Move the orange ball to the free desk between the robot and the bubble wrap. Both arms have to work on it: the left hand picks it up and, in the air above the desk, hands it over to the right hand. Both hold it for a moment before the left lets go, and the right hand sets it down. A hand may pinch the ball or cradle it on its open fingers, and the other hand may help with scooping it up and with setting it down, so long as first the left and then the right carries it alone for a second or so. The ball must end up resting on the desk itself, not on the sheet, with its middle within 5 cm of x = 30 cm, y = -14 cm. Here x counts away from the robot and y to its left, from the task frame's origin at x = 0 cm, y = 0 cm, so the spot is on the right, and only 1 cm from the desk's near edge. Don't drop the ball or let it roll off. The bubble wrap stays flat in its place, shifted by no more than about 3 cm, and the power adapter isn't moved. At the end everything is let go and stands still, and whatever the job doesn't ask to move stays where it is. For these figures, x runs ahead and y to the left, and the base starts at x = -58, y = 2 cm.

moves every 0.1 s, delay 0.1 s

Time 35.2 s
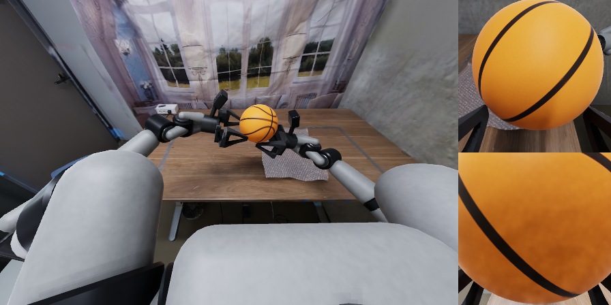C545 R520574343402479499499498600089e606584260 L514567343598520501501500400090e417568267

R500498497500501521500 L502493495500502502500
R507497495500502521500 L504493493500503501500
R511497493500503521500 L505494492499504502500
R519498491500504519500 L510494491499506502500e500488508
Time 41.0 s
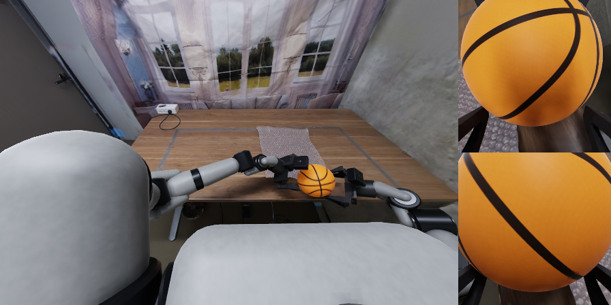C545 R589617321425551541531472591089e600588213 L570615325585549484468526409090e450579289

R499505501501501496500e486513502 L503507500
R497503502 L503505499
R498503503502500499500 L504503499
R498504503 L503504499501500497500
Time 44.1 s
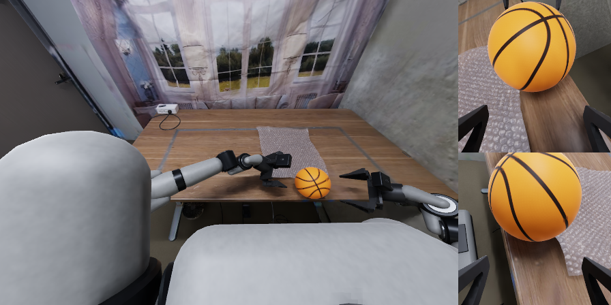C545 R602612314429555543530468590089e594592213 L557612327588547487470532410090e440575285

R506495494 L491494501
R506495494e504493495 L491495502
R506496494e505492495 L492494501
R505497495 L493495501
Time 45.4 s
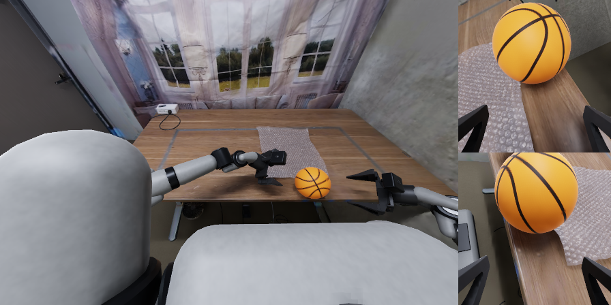C545 R605610312428555543530468590089e596590212 L553610328587547487469531410090e436572284

hold
hold
hold
hold
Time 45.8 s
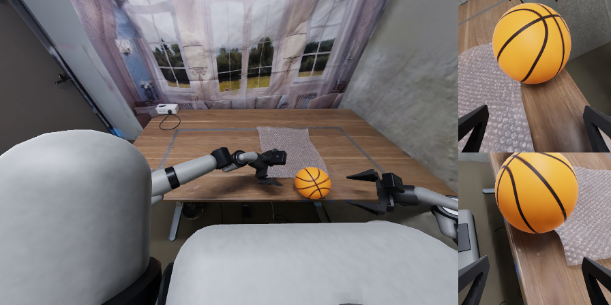C545 R605610312428555543530468590089e596590212 L553610328587547487469531410090e436572284

hold
hold
hold
hold
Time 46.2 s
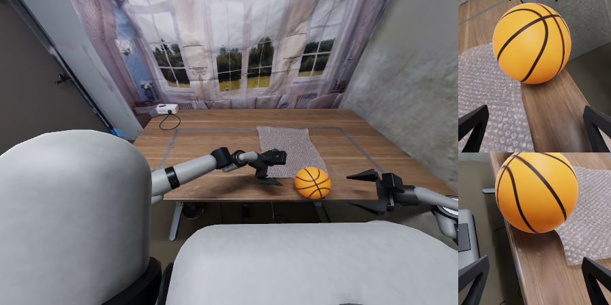C545 R605610312428555543530468590089e596590212 L553610328587547487469531410090e436572284

hold
hold
hold
hold
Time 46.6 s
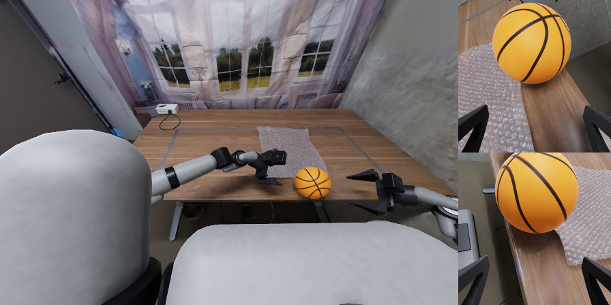C545 R605610312428555543530468590089e596590212 L553610328587547487469531410090e436572284

done
